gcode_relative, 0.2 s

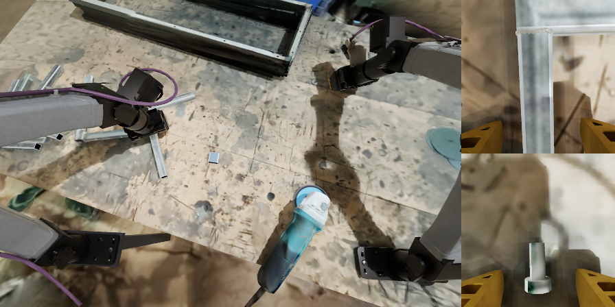R 537 -334 13, 43 12 -89, 29 -96 0, 49. L 343 267 18, 31 12 -94, 39 -92 1, 53. Camera 64 2 577, 34 3 -94, 4 -100 -2

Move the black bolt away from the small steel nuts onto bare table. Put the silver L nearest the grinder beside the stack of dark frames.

T1 G91 G1 X0.0 Y0.0 Z0.0 A0.0 B0.0 C0.0 S48.5
T2 G91 G1 X-0.4 Y0.0 Z0.1 A0.0 B0.0 C0.0 S52.4
